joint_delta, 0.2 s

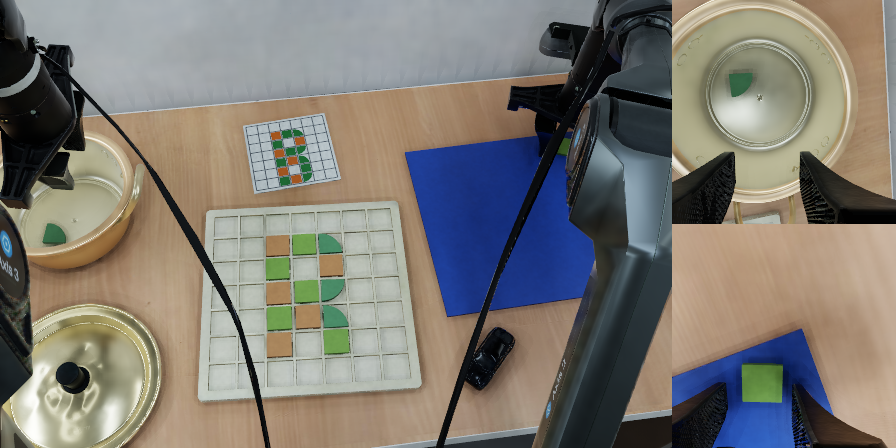R joints -26 133 -106 0 67 -2, 428 -336 15, 2 -1 -100, -35 -94 0, 44. L joints 7 109 -88 0 68 -71, 396 220 116, 12 2 -99, 98 -18 12, 42. Camera -31 -5 655, 51 -6 -86, -11 -99 0

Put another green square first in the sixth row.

R498500498500495498501 L500500500500500500501
